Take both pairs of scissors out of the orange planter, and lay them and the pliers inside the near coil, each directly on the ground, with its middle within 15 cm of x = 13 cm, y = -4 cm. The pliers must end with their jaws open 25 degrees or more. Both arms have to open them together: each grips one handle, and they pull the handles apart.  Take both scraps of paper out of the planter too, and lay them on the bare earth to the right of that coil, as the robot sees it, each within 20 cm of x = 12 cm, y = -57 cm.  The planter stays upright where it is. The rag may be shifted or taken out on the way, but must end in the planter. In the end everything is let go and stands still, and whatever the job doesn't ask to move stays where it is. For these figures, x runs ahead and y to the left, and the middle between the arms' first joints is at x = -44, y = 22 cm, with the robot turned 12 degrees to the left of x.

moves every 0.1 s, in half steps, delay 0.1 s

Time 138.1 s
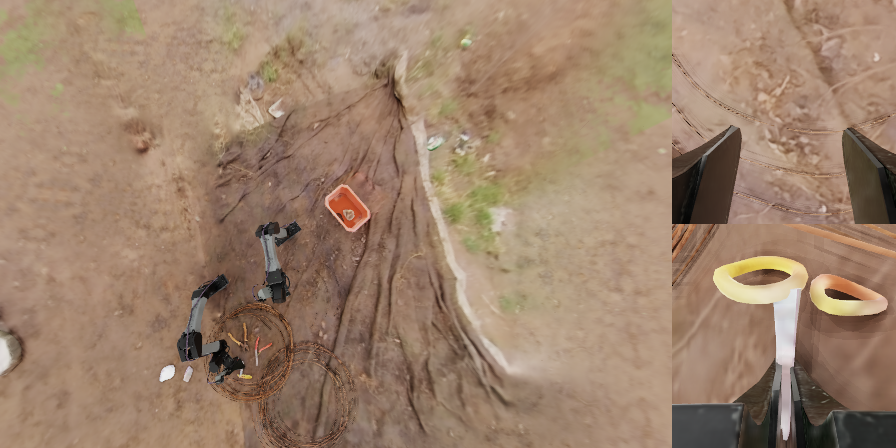C577 R340870076553534422419547465005 L419803210468583453445524580060

R497514507
R497514507
R497514507
R497512507
R497512507
R497512507
R497512507
R498500506
R497488503502500501496
R496476505502498501496
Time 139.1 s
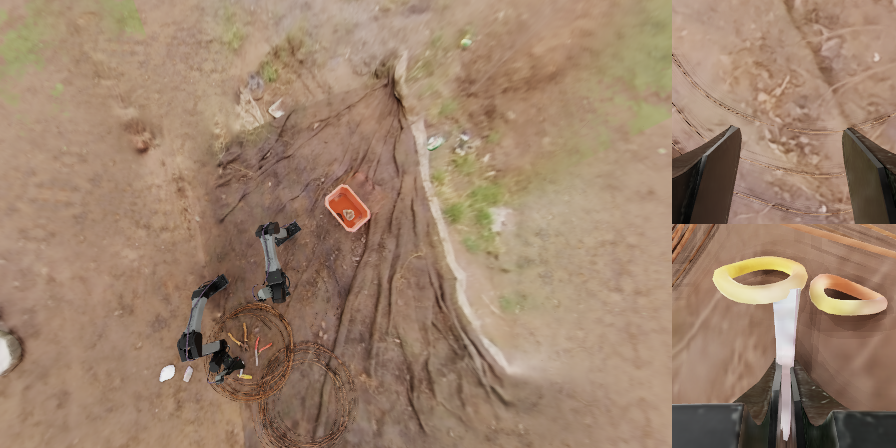C577 R340870076553534422419547465005 L419803210468583453445524580060

R497464507500494500496
R489466520502486501496
R485464529500478500496
R481468533500472500496
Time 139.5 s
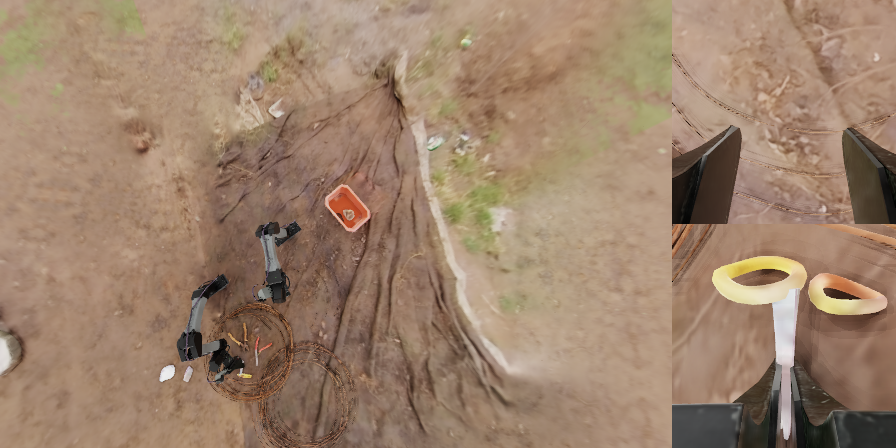C577 R340870078553534422419546465005 L419803210468583453445524580060

R483468537498466499496
R486478530498468499496
R490486525497472500496
R496494517497478500496
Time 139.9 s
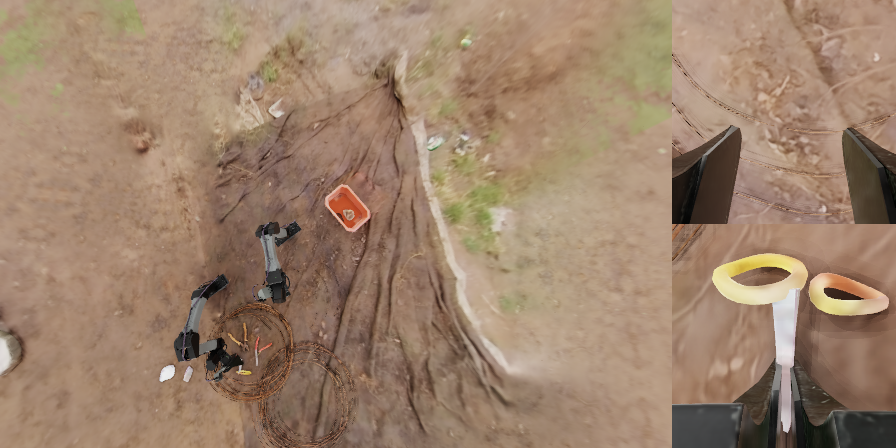C577 R337870082559535427422547458005 L419803210468583453445524580060

R497504513498482499496
R497502513498486499496
R497502510500486497496
R497502510501488498496
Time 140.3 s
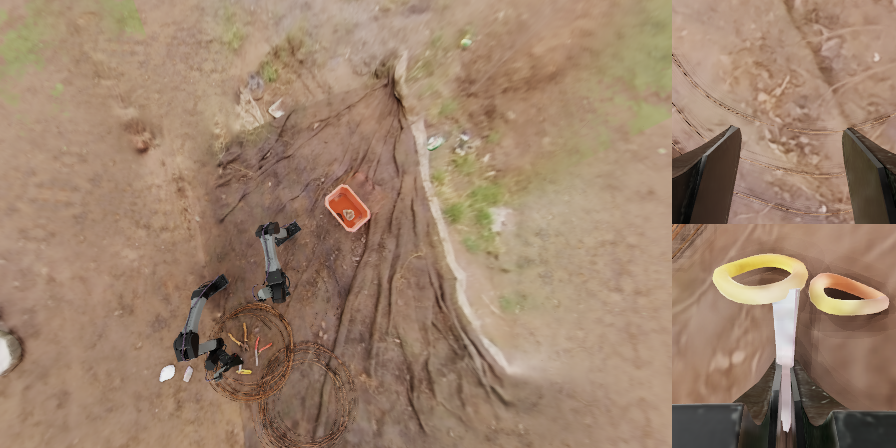C577 R337870083562534429423546455005 L419803210468583453445524580060

R497502510501488498496
R497502510501488498520
R497504510501488498520
R497500507501490498516
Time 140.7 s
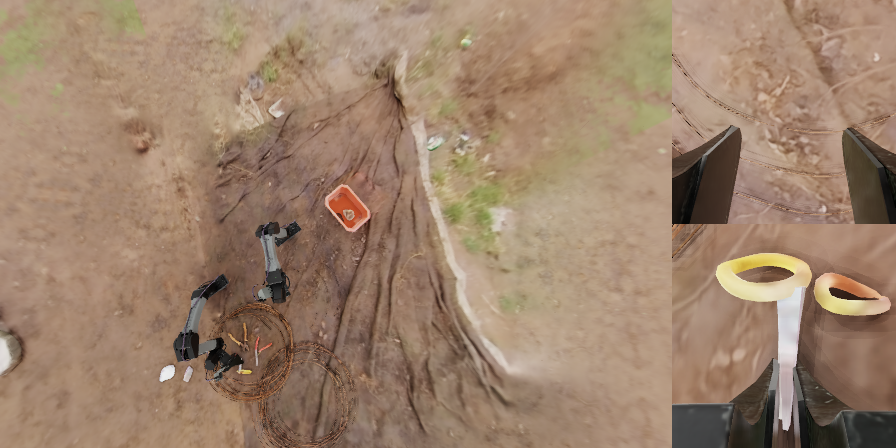C577 R338870083564533431425547453015 L419803210468583453445524580060

R489508504
R477502512
R471496523
R459476541503502503505
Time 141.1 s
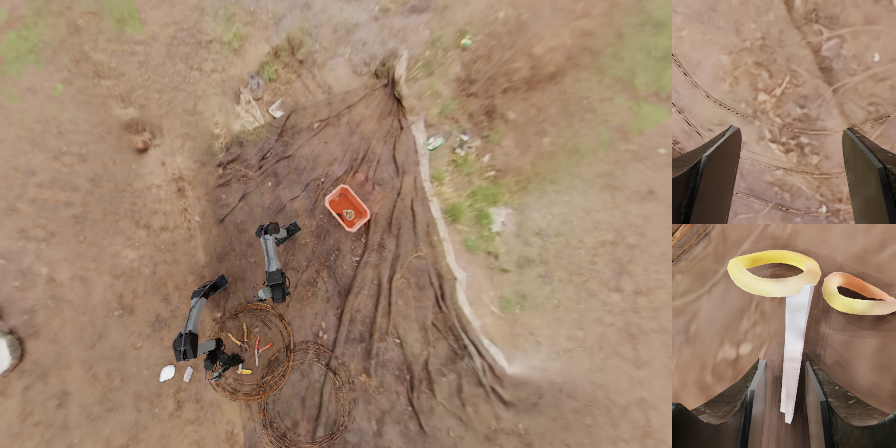C577 R337869084567531432427546450023 L419803210468583453445524580060

R448456555506502502505
R462416541504500501513
R483376517500498500510
R506346492491496498515
